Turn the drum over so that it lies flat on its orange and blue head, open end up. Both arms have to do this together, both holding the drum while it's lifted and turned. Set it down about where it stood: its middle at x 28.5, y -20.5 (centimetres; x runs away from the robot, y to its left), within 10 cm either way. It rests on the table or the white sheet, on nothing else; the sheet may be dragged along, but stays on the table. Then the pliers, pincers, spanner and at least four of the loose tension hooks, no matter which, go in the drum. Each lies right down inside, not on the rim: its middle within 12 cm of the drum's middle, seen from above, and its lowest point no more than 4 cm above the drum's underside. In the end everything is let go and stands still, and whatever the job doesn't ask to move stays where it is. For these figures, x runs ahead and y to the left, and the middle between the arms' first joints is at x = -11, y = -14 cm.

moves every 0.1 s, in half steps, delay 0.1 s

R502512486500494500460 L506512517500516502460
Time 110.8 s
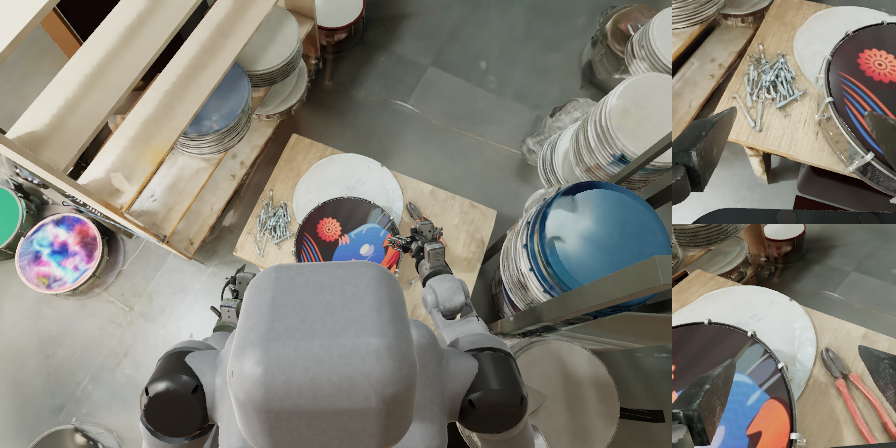C571 R543801359484558580598499520088e583743211 L444802327514559579599497484088e415726185

R502524470500488500460 L512522534498532502460
R507536461498486498460 L504528543499538504460
R508538459496484497464 L504528543499538506464
R509536461496484497476 L505530541499536506476
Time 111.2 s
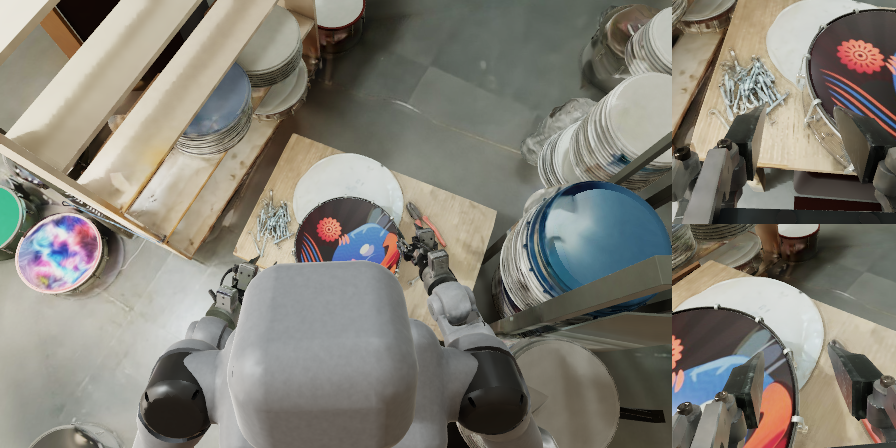C571 R542805353476558578595500530038e588739209 L447806334533560572591498459039e404731196

R509534461498486498487 L508530543499536504487
R507534461498486498500 L509532542497538504500
R508536459498484498500 L506530543497538506500
R509536461498484498500 L506528545499538504500
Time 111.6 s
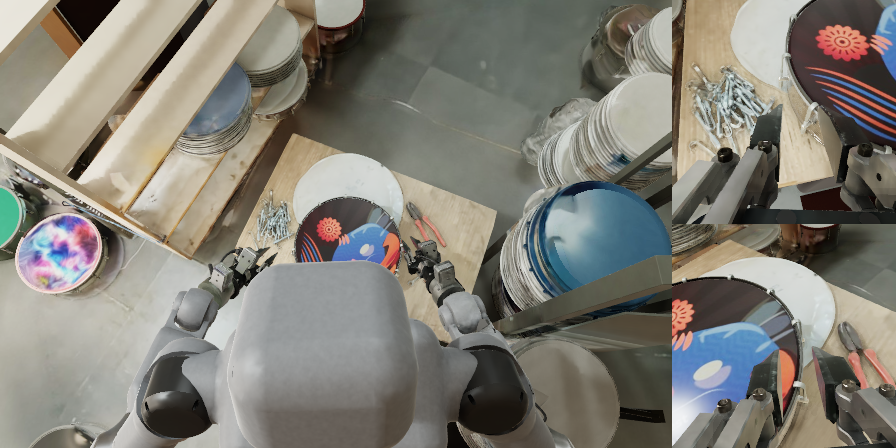C571 R542811346467558575591499541025e594734207 L450812342551562559576500435026e392736214

R509538461498486498500 L506530543499538504500
R509536461498486500500 L502534543499536506500
R506536458496486499500 L504532545499536506500
R508536459496486497500 L506532545497536506500
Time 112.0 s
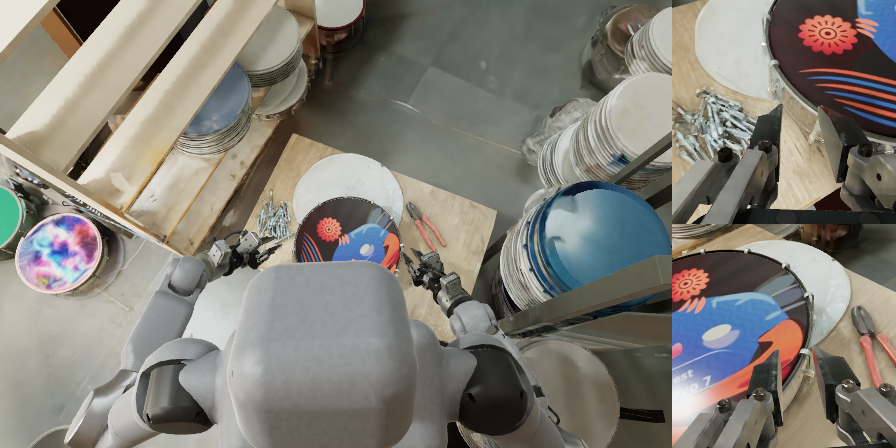C571 R544817338460559570587499550025e599730207 L454817350564564543555501416026e386739234

R505534460498484498500 L504530545497536504500
R506536458498484498500 L504530545499538504500
R506536458498484498500 L504532545499536506500
R504524472498490500500 L502520531497520504500
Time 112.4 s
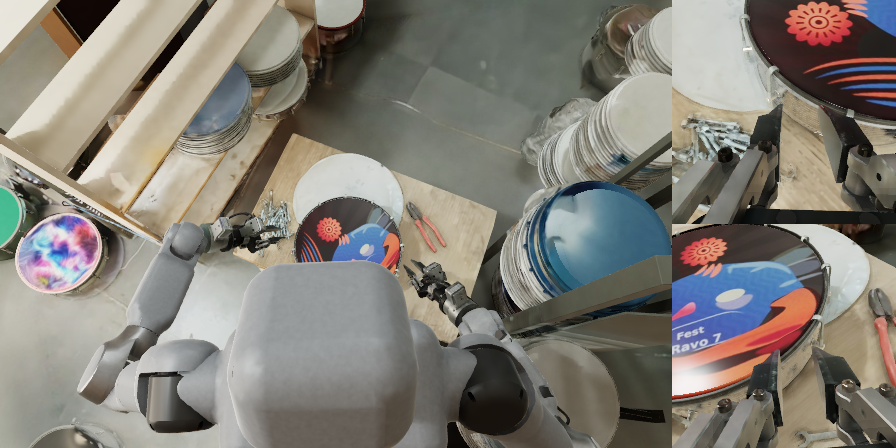C571 R544823331453559565581499559025e602728208 L456823358572566523529501404026e387742255

R505522476498492500500 L501518526498518502500
R501520476498492500500 L503522523498524502500
R503524474498492498500 L504518531500520502500
R502514484500494500500 L500512518500510502500
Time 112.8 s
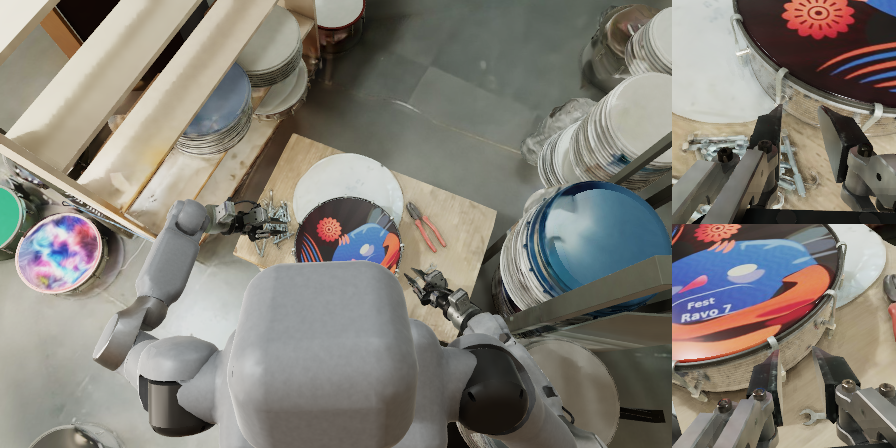C571 R545827327450560563577499563025e604726209 L457826363574567512515501401026e391743269

R502512486498494500500 L498512512498510502500
R502512486 L501512510498512502500
R502510488500496500500 L504508517500512502500
R500510486500494500500 L502510512500512502500
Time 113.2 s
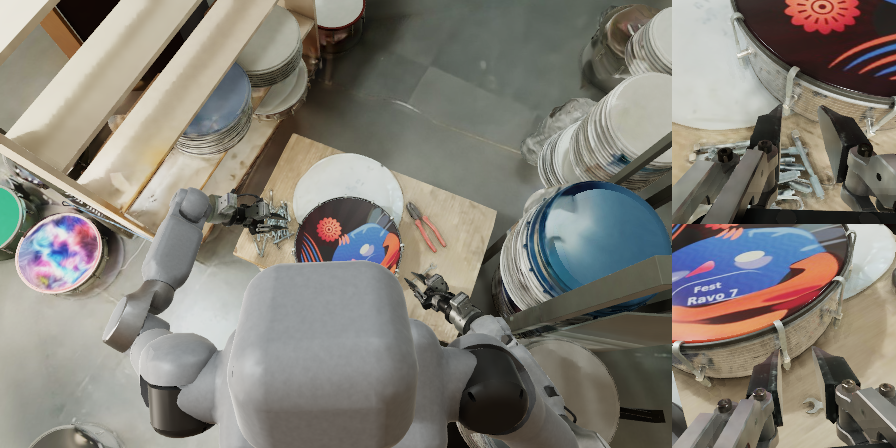C571 R545829325448560561575499566025e605726210 L458828365574568505507500400026e395743277

R502512486500494500500 L502510512500510502500
R502512488500494500500 L500512512500510502500
R501510492 L499510508500508502500e505486535
R501504496 L499504506e497488520
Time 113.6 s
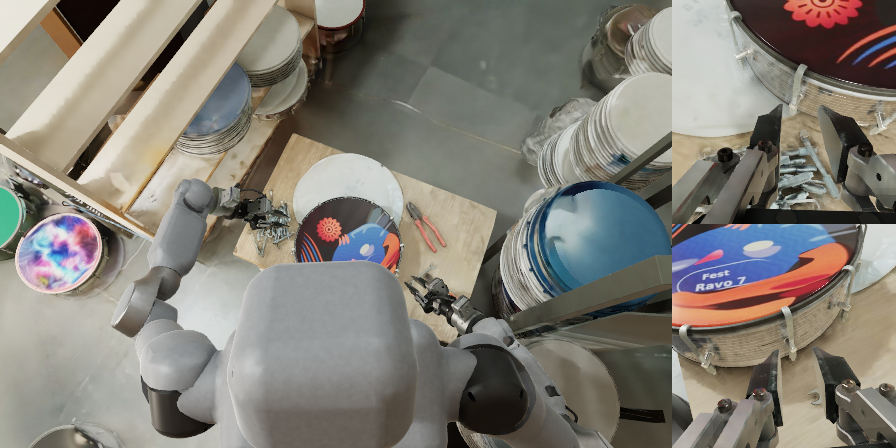C571 R545831322446560559573499568025e606726210 L459829368573568500500501400026e397742283

L496504499
hold
hold
R484514512500500500493 L512516498499498496492
R473524523500500500493 L525526495499496494492
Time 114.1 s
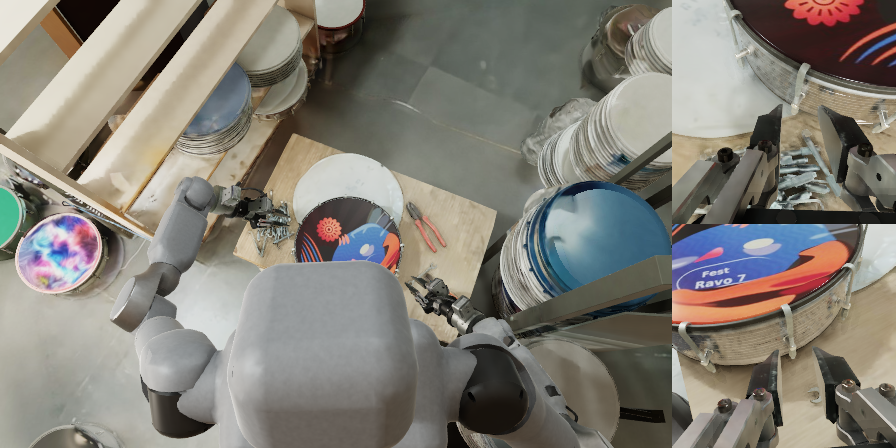C571 R544832323446560559573499569023e605727211 L459830368574568500500500400024e398742285

R472522527502502502495 L529530494499496494494
R479518523 L523524493
R483518518 L517520494499498496500
R486514516 L515516496
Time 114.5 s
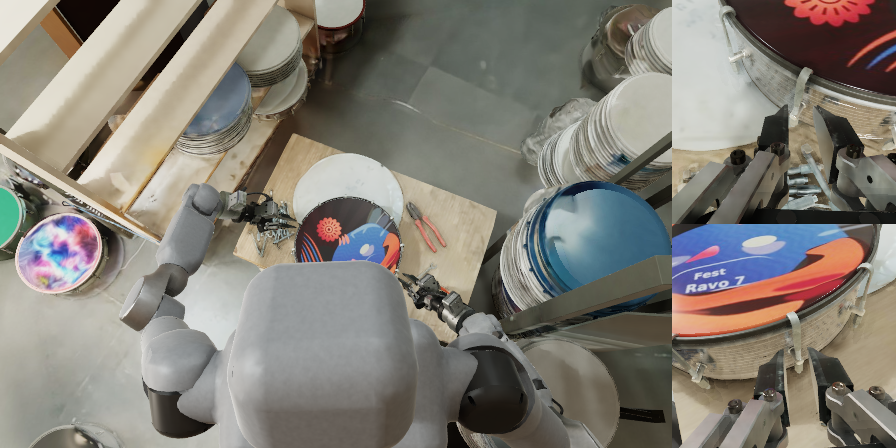C571 R539835327445559560573499568019e601732214 L464835367576565501501500400019e401744285

R490510511 L510512497500498498500
R493508509502502500491 L510510497500498498491
R493510509500502500491 L512512498500500498491
R491510509500502500494 L514510498500500500494e505498509
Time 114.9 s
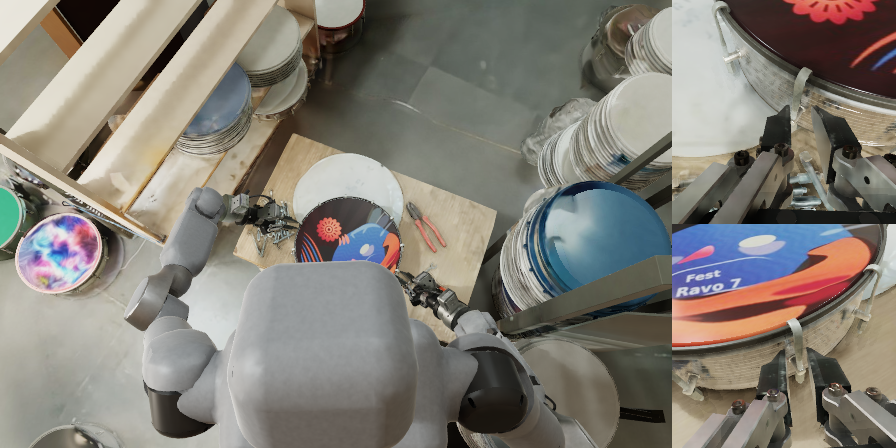C571 R537837329446559560574499568012e600735215 L466837367577564502503500400012e403744286

R493506509 L508508499e501496508
R493506505500500502489 L506506497498502500489
R493504507500500502490 L506506497498502500489
R494502503500500500494 L504504497500502500494
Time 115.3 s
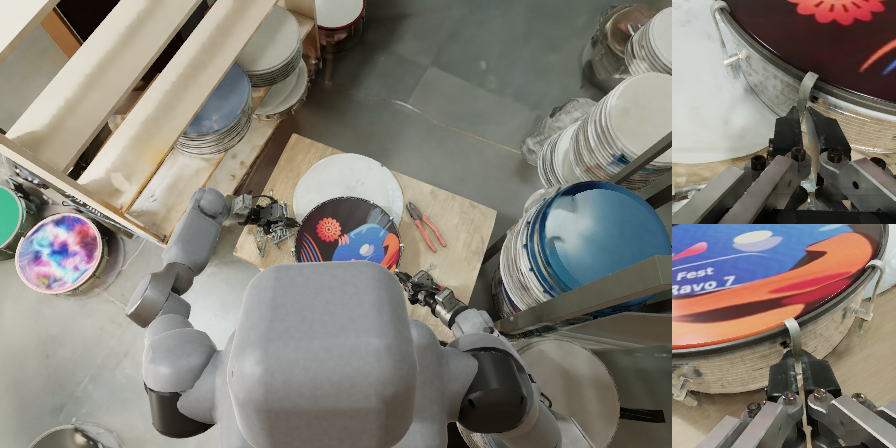C571 R537838330446558560574499568007e599736216 L467838367577564502503500400007e403744287

R494502501500500500494 L507504495500500500493
R494502501500500500494 L507504493500500500493
R494500501 L507504493
R494502501 L507504493
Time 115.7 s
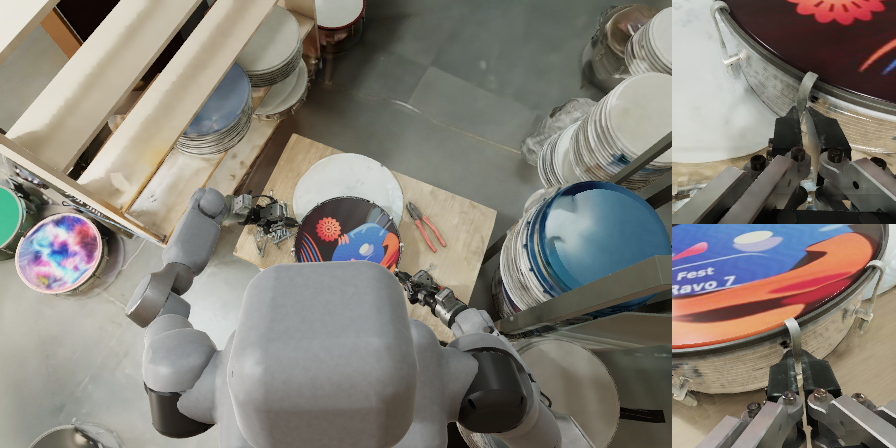C571 R537838330446558560574498568007e599736216 L467838367577564503503501400008e403744287

R494502501 L507504493
R494500501 L507504493
R494502501 L507504493
R494488501499500506494 L507490493494502497493
R494472501497500510494 L507476493490502497493
R496446503496500518494 L509448495487500494493
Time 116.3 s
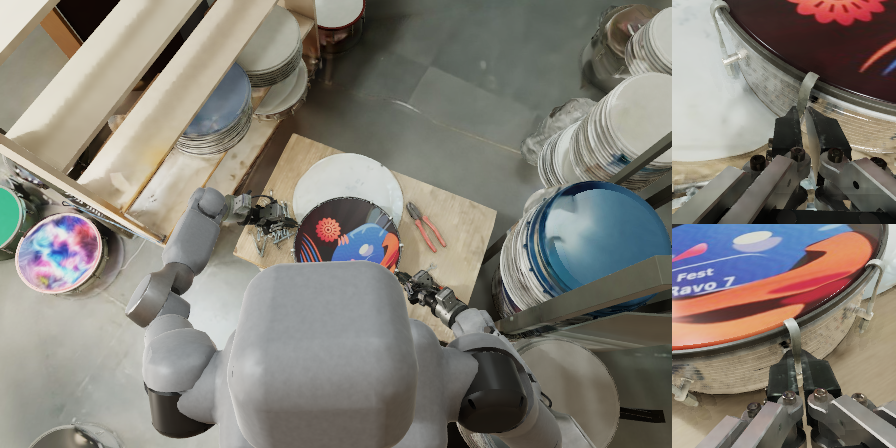C571 R537838329444559559574502568007e600735216 L467838365576564499503496400008e402744287

R494420513499502524494 L512422504485496490493
R497400522498500530494 L510402503480492485493
R497392524495496534494 L509396493476488485493
R498398528495496534494 L506404485476482485493e452482469
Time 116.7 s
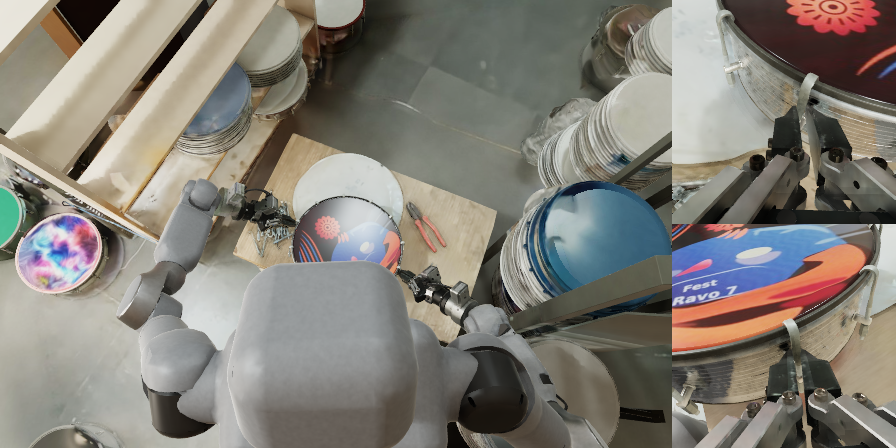C571 R537822330433550555571521567007e604731216 L466822364581559495509479403008e397741284

R500410528495496534493 L507414477474480482493e449482461
R497424522492498533493 L504432472474482484492
R499432520490502533493 L508438473472484482492
R496438514488506533493 L509442477472484480492
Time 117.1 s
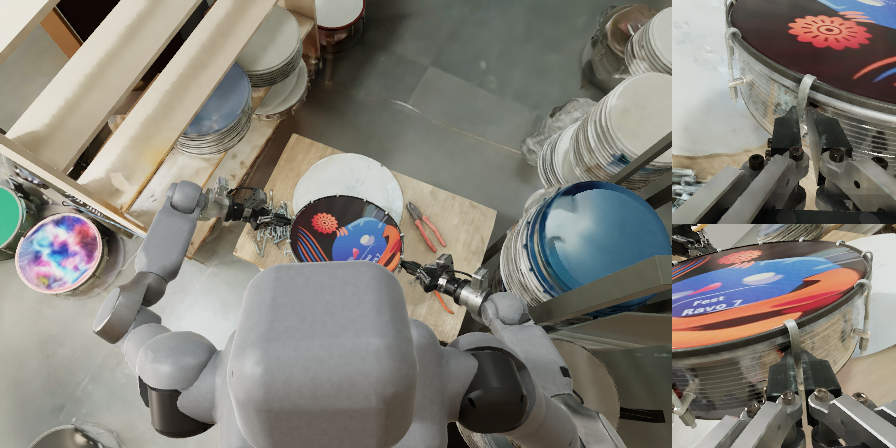C571 R537809332422538550563543565007e607729218 L464810359587550497521458412009e389739277

R493444509486508532493 L509446479475482478492
R489448505486510530493 L507450477475482478492e475490464
R488452500486510530493 L505452476475480478492e473488464
R488452498484510530493 L505458476476480481492
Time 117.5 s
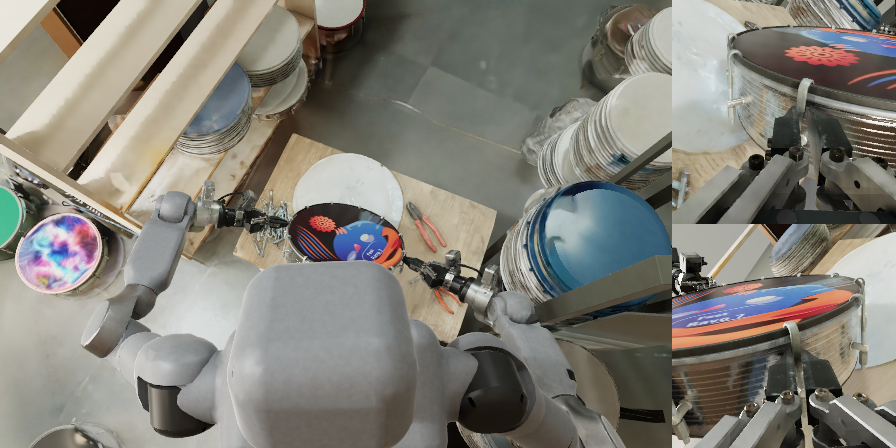C571 R537802332419529552557563553008e607729217 L463802356592538503528438426009e385738269

R490452501484512528493 L507460479476478481492
R489456505486514526493 L508460485479476479492
R489458507488516527493 L510460489483474479492
R490462511488518527493 L512466489482474481493e485492444
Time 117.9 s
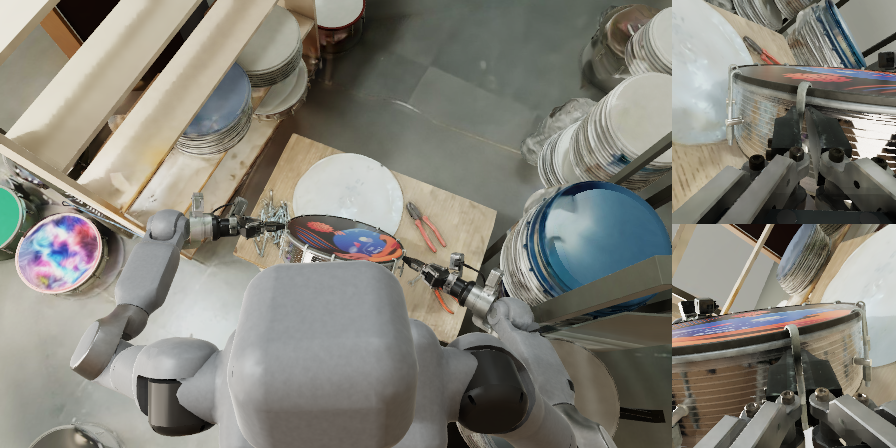C571 R537796332421522557549578538008e604729212 L461798353594529516533424444008e382738258

R492466513489520525493 L511466491484472482493e483488445
R494468517489520523493 L513472490484472482493
R496470518489520523493 L515474490484472482493
R497472522489520521493 L516474498486472484493
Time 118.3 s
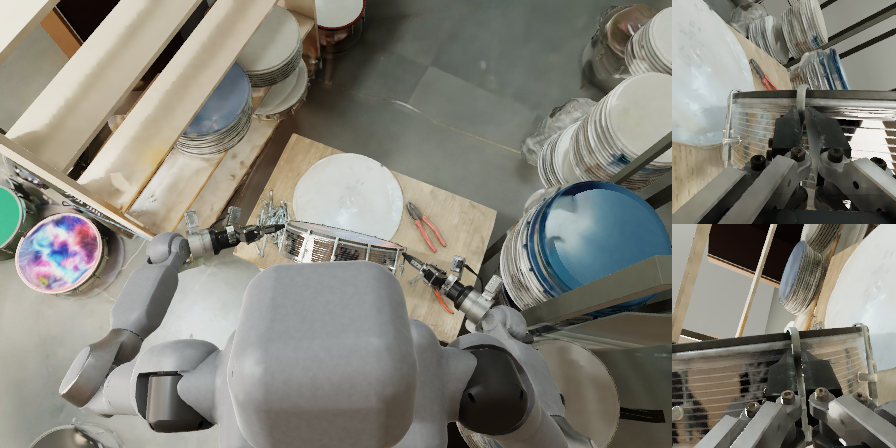C571 R537794334427518566542588522007e598731207 L461796353591524535536414464007e380737246

R497476522489522519493 L518472500486470486493e497490445
R497480524487522518493 L520476501486470486494e494486451
R497482524485522518493 L521482497485472490494
R497486526482520516493 L520490499481472489494
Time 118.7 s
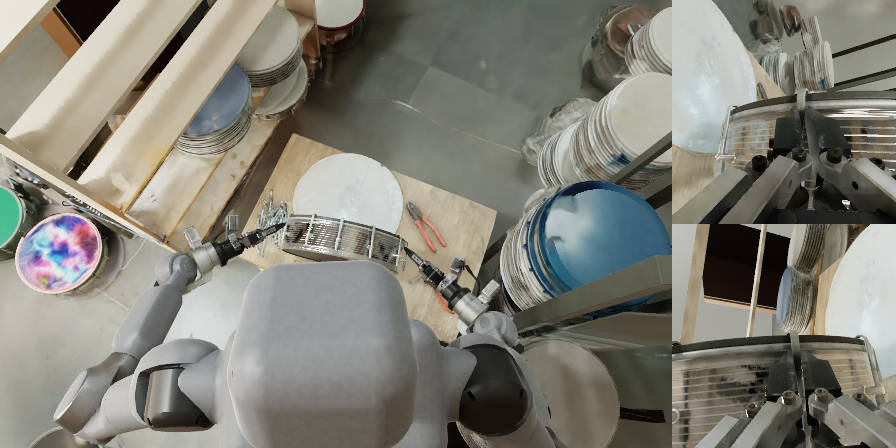C571 R539795338438520576534594504007e591732202 L461796354581525553538409485007e381736235

R495490526480520515493e487502490 L520486505479474489494
R493484523478516513494e501496496 L520482505477478491494e497490479
R487484518474512513494 L520476505475480493494e485482492
R489484519474508513494 L520482503471488494494
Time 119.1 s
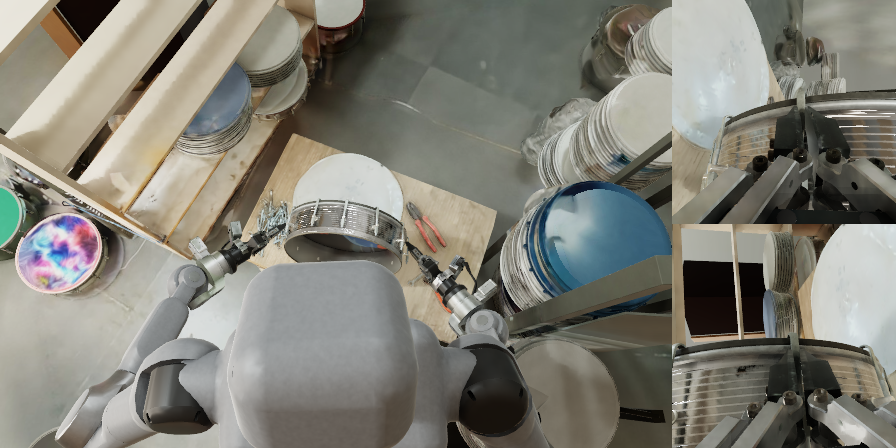C571 R540797342446532578526594479007e589733201 L460799355570535562536408512006e383736229

R493484521474508513494e520498515 L522484501469492494495
R489488521472506514494e537498527 L519486507469494494495
R485494518470502514494 L519488511471496492495e485496538
R486502516470500514494 L518496513469498494495e481496550
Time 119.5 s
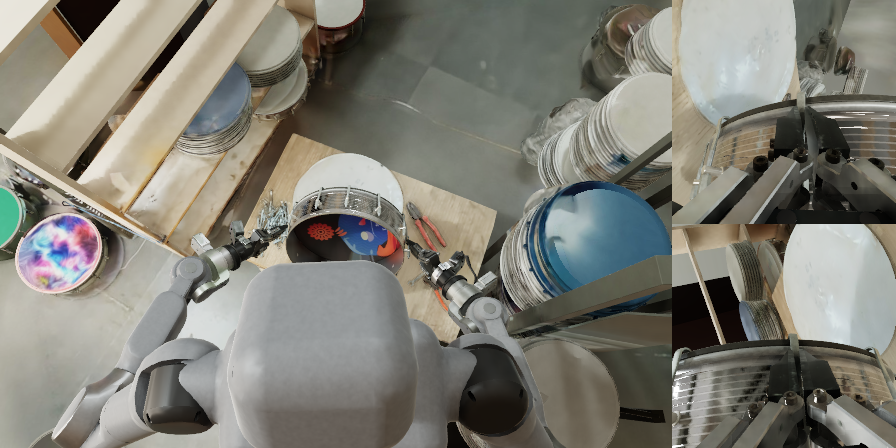C571 R541801344448547572516587454006e592733204 L461802354567550555533414539006e382735232

R488502517472502514494 L519504509466500495495
R491504519472502516494e534508549 L521508509469498494495
R491510519470504516495e537508553 L523512507469498494495
R494518515470504514495 L525516507468498496495e504512557
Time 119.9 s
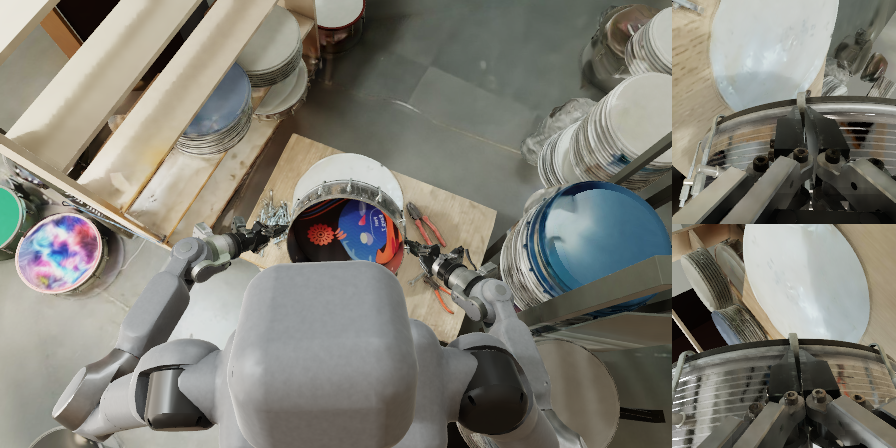C571 R542807345446559560506574433006e596736212 L461808354565564541531428562006e381736242

R492520513470504514495 L523518511468498496495e508514560
R492522515470504514495 L521522507466498495495
R494524517470506514495 L523526507466496497495
R496528518470506514495 L523530507466494497495
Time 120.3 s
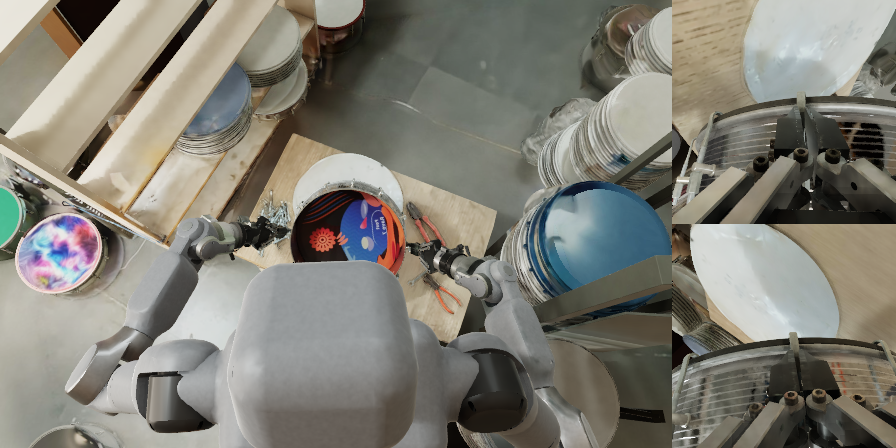C571 R543816345443568546497554416006e598740223 L463816353564573524529448580006e384740252

R496530516468506514495e469544552 L523532507466492495495
R498536516468506512495e454550556 L526540503466490495495e566546537
R497542520470508512495 L526546501466490497495e576550534
R499548520470506510495 L526552501468488496495
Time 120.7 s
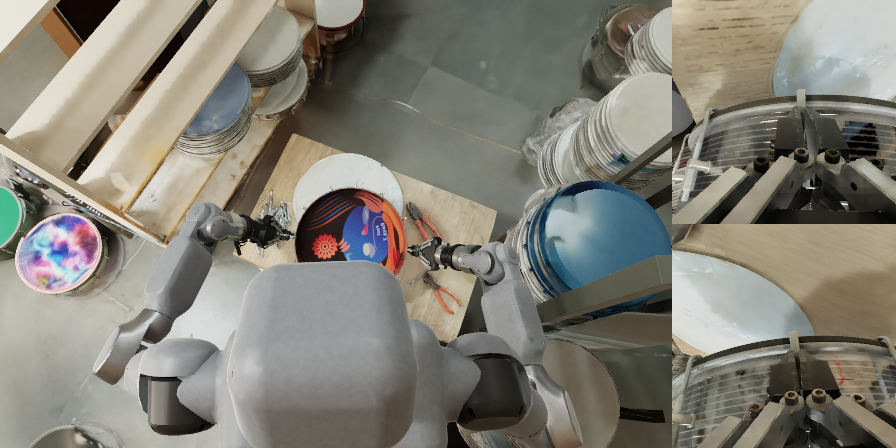C571 R545827344441575529490530405006e593747233 L465826351562578508524472593006e393746261

R496550516473504508495e453540564 L522552505474490497495
R494538513481504508495e445538549 L520542503480492497495
R490530517487506506495 L517534506484494498495e551522525
R490526517489504505495 L517526506486496496495e551520523
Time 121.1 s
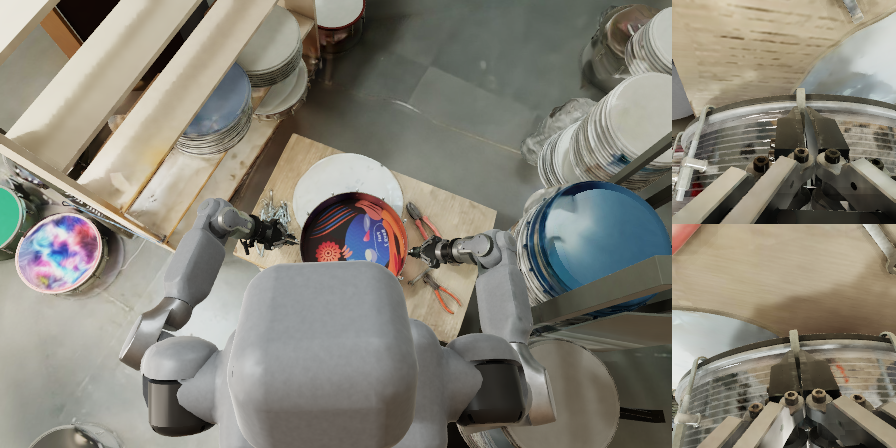C571 R546838344439578518487512402006e587752244 L466837350561579498518488598006e402751268

R490522515491502505495 L515522506489494494495
R487518510493500505495e472514529 L513516508492496497495
R487512508494500503495e471514524 L515512508494498497495
R487508510496502503495 L515506510496498497495
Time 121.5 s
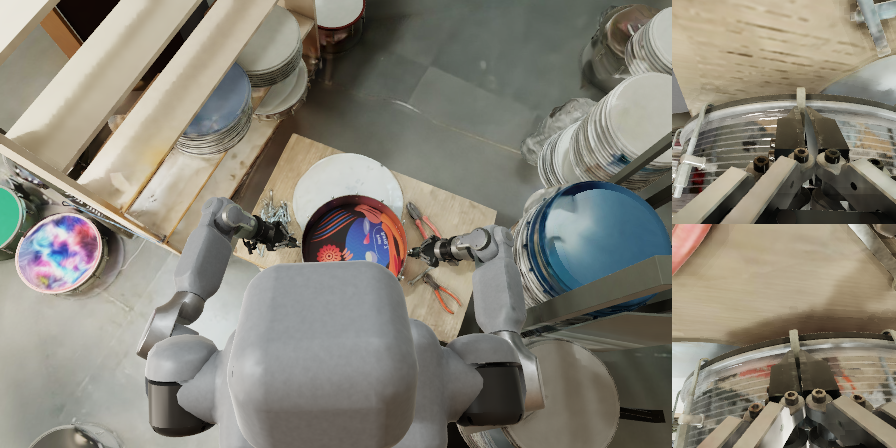C571 R546843345439578513486505401005e584754249 L466843350561579493515496599006e408753271

R488500511 L517498510
R491500509499500504495 L517498508499500496495e521506509
R489502509497500504495 L515502508497500496495e524506513
R487504508497500504495 L515504508
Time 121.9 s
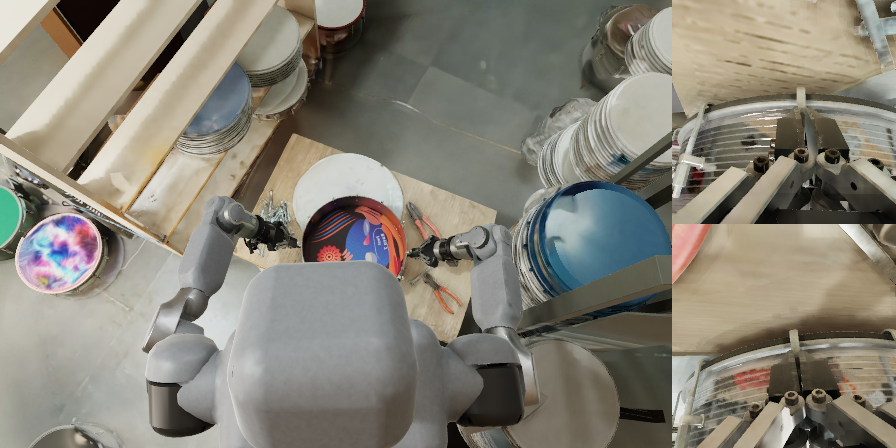C571 R547846344439579511485502401005e582755251 L467846350561578491515499599006e410753273

R487504510497502504495 L513504510498498498495
R487500510 L513498510
R487496508 L513494508
R487494506 L514496504
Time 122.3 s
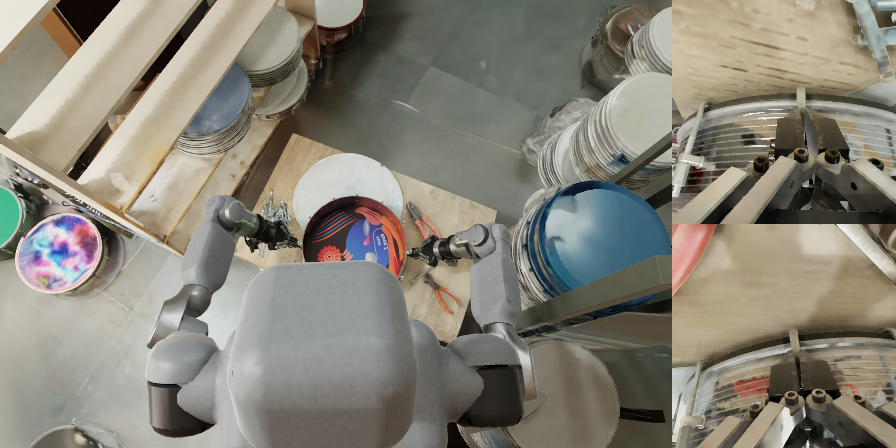C571 R547847345439579510484500401005e582755253 L467846351561578491514500599006e412753275

R487494506 L514496504
R487494504 L514496504
R487494504 L514496504
R487494504 L514496504
R487494504 L514496504
R494496501502498502515 L504496503500500498515
R502498498501498504515 L496498501500500498515
R504486499502500502512 L490482503502502500512
R508476497498500500505 L481466506502504502500
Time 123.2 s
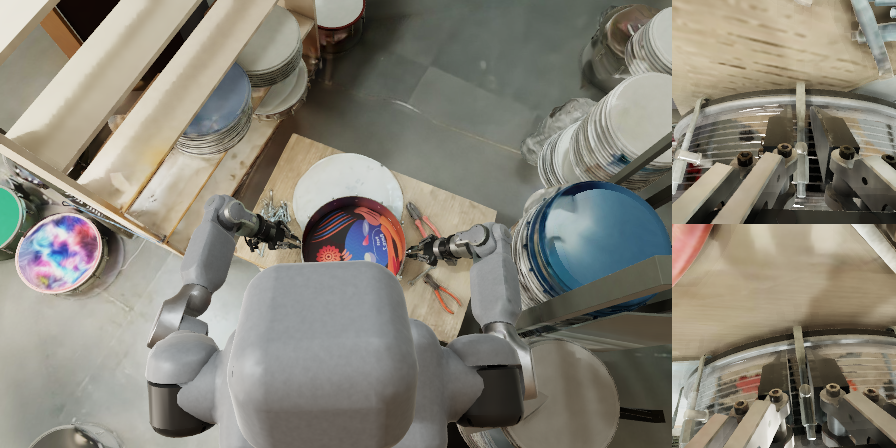C571 R546846345437577510485501401018e582755252 L466845350562578491515500599018e411753275

R521466491499504496500 L473462508511512512500
R538462485501508492500 L465466507517520521500
R546464472500512486522 L466470501519524523500
R547464466498516484522 L468474500519524523500
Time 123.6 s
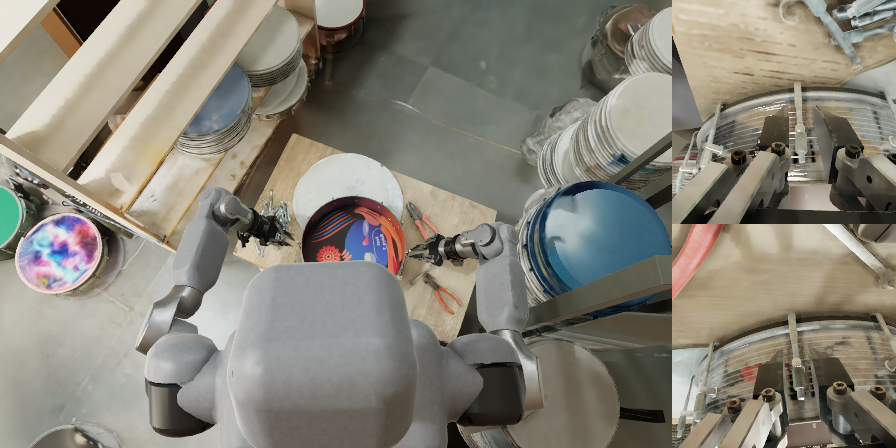C571 R552839343442581513479501402025e585753246 L458839352551586492527493596019e405750273

R544468461498518482516 L466478497519524523500
R542472459498520482505 L466478497519526523500e446470495
R538476459498520484500 L466482497519528521500e442466498
R536480458498520486500 L464482499519528521500
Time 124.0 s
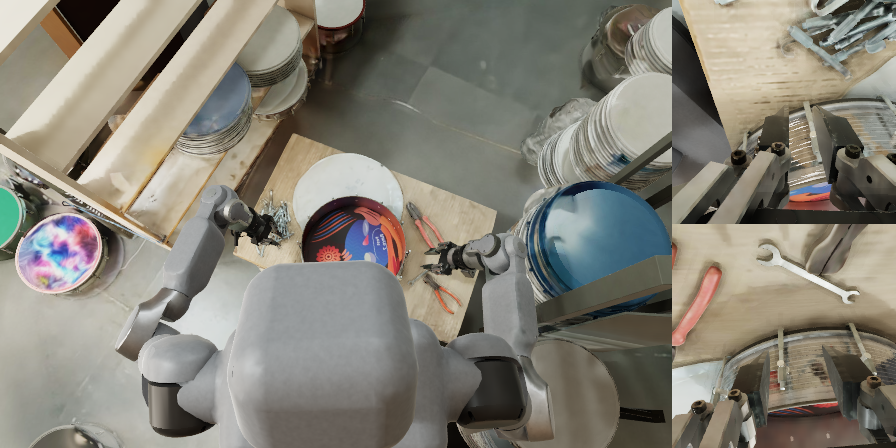C571 R560833336455587519465503406041e586751233 L450835352534594497545487588019e397747271

R534484458496520485500 L466486497517528521500
R532488456494520485500 L466488497517528521500
R530490460496520487500e507478450 L466492497515528520500e464472499
R528494459495522489500e506478452 L468494496514530518500e463470503
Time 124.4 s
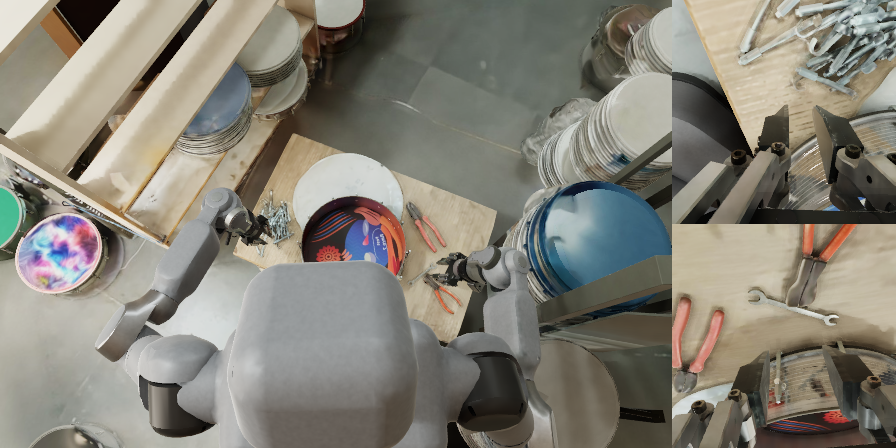C571 R566830328467592523451504413041e585748222 L441833351519598503563485576019e389742270

R528502457493522489500 L468498500513532520500
R525504461491522489500 L470502498511530520500
R521512466493522493500 L478508499509530519500
R516514474495520495500 L480510501508528517500
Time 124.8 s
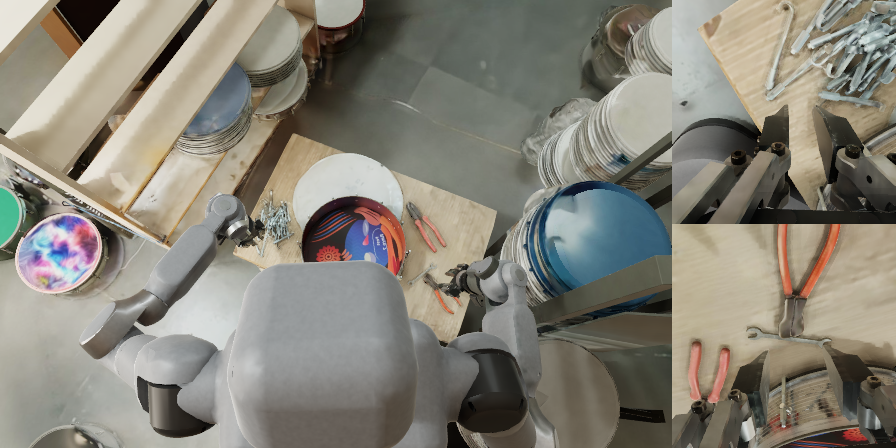C571 R571831321476595523438503421041e583746215 L433834352505599509580491559019e385737271

R513514480495514495500 L490508501505520511500e486484512
R507512491496510497500 L492508501503512508500e488484515
R504516497498510498500 L494510503503510508500
R503518496498508498500e472512498 L498512502501510506500
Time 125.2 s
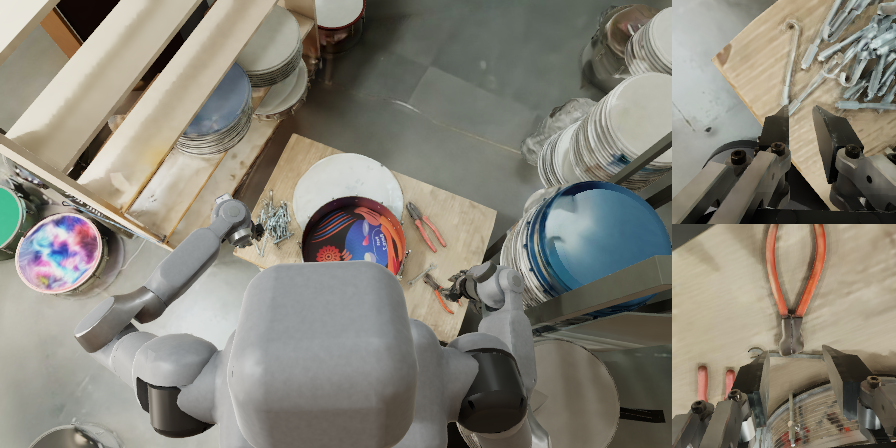C571 R573834319480596522431503427041e580746213 L431836352499599511587495549019e383736272

R501516496498508500500e474512501 L498510502501510506500
R502514498498508500500 L499510504503510506500
R506516497496508497500 L500510502501510506500e496490516
R504512499498506498500 L500508500501508504500e494488515
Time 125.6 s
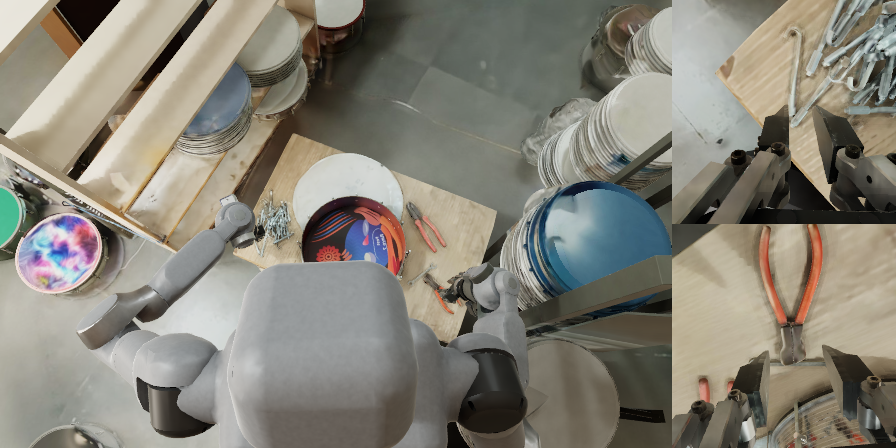C571 R573837318482596521428502431041e576748213 L431838352495599512590499543019e383735274

R502506498 L498502502
R503504496
R504502497
R504502497
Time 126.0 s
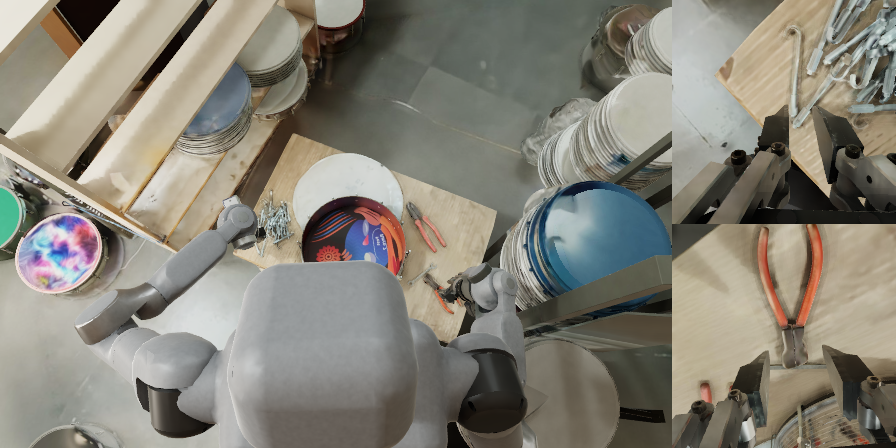C571 R572838318483596522427502432041e575748213 L430838352494599513591500541019e383734275

R504502497
R504502497
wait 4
L495526505500504500500
L492554511498506500500
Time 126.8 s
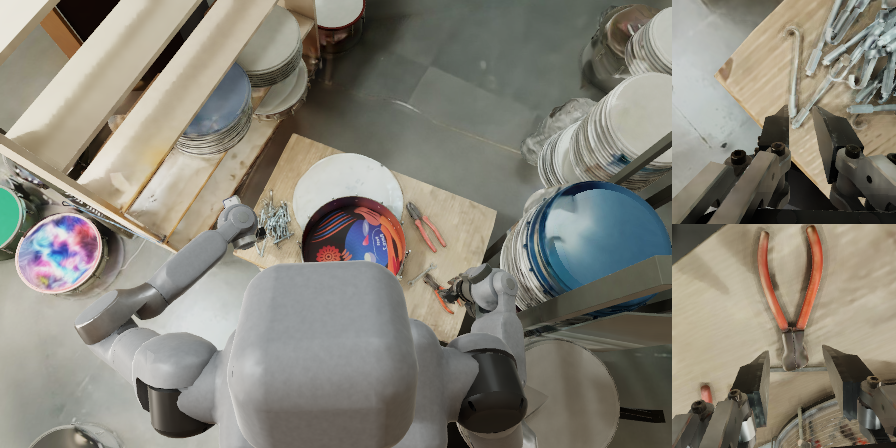C571 R573838318483596522427502432041e575748213 L431840353495599514592499540019e384735276

L489560507
L491550507498502500500
L494534503
L496524499
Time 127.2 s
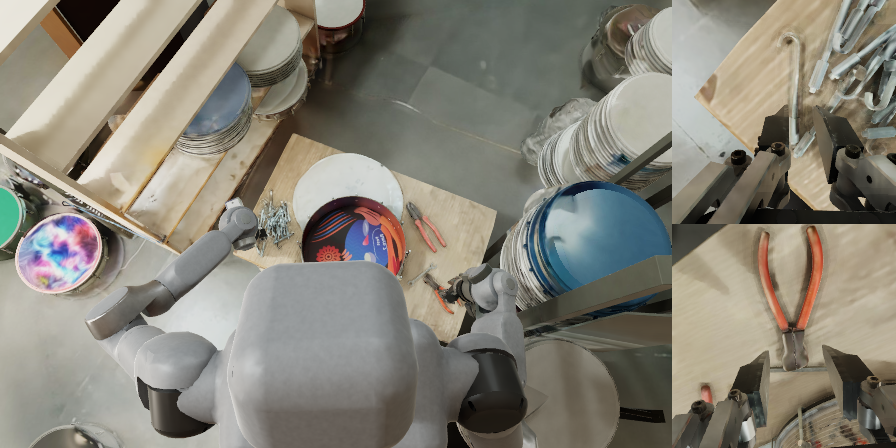C571 R573838318483596522427502432041e575748213 L429850355496599513592499538019e386736278

L500514502500500500481e500492514
L500510500500500500481e496490516
L496502501500500502489
hold
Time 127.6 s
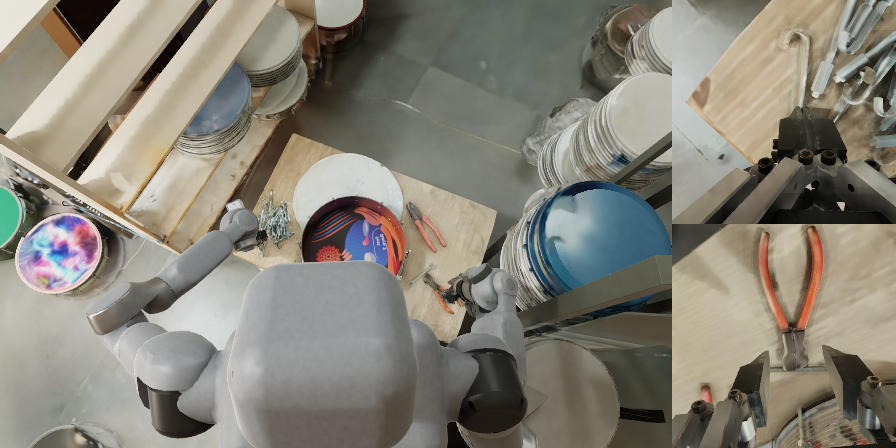C571 R573838318483596522427502432041e575748213 L430852355496599513593499538003e386735279

L498478500
L500454500
L515422506502506498498
L527406506502512498498
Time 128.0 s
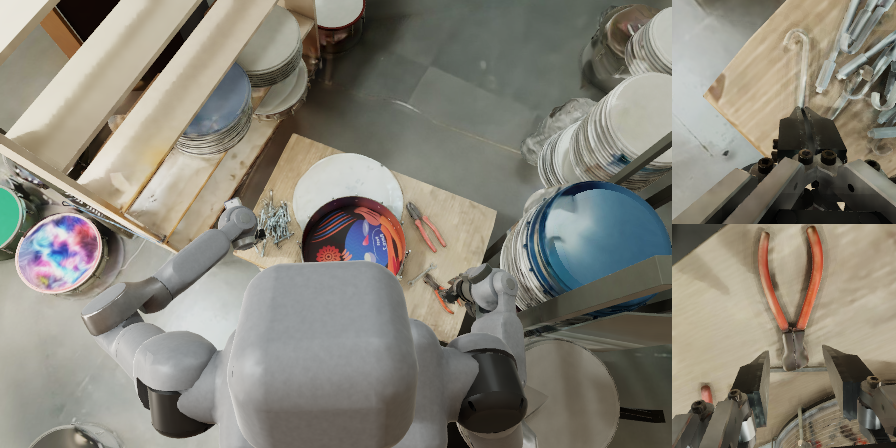C571 R573838318483596522427502432041e575748213 L429844354495599513593500537003e384733280

L552412507502526498498e481468522
L566424507502536498498e489470535
L572446504500534500498
L570464503500528500498
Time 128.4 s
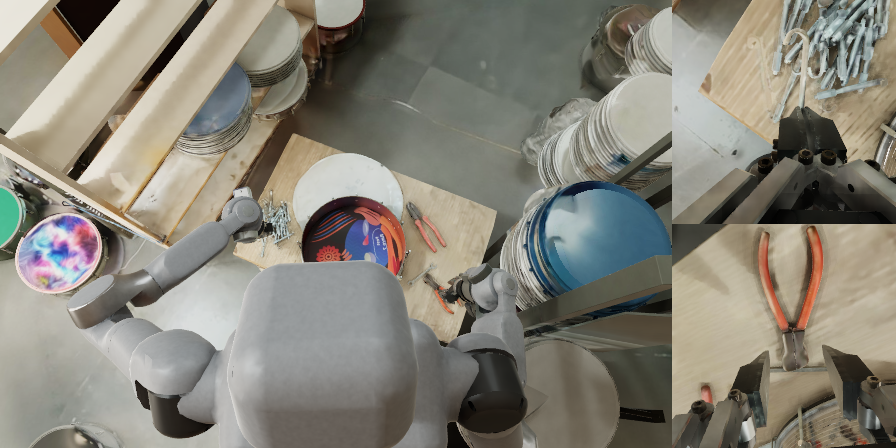C571 R573838318483596522427502432041e575748213 L440829355498599514598500518003e381728284

L570474503500524498498
L568480503500522500498e518486547
L570486505500520500498e523482556
L574486506502520500498
